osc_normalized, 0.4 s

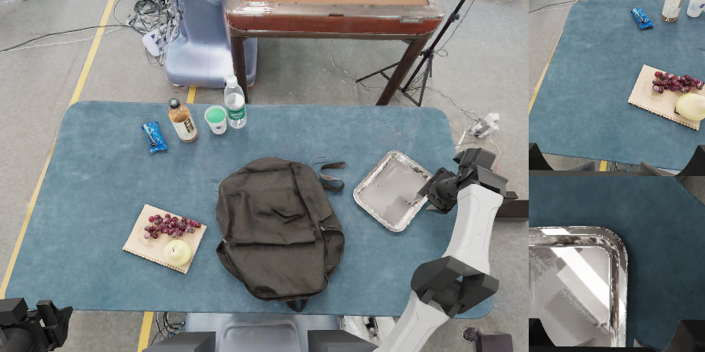R 453 -498 52, 23 -13 -96, -71 -71 -7, 41. L 174 417 237, 72 9 -69, 6 -100 -7, 50. Camera 206 -7 878, 38 -1 -92, -2 -100 0

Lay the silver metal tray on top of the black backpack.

[0.006, 0.004, -0.098, 0.000, 0.000, 0.000, -0.12, 0.000, 0.000, 0.000, 0.000, 0.000, 0.000, -0.35]
